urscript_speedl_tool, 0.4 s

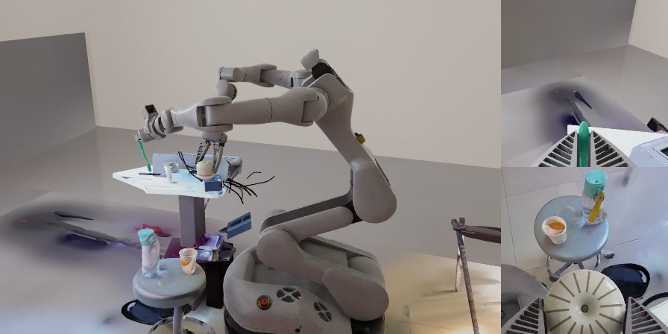R -183 646 1755, -24 89 -39, -86 0 52, 80. L -462 541 1828, -54 42 73, 79 -7 61, 9. Base. Camera 975, 0 34 94, 100 0 0

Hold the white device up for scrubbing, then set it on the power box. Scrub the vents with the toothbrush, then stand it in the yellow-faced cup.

speedl(in_tool([-0.075, 0.002, -0.026, 0.00, 0.00, 0.01]), a=5) # right
rq_move(170) # right
speedl(in_tool([0.055, 0.090, 0.029, -0.19, 0.22, 0.15]), a=5) # left
rq_move(255) # left
set_base([0.000, 0.000, 0.000])
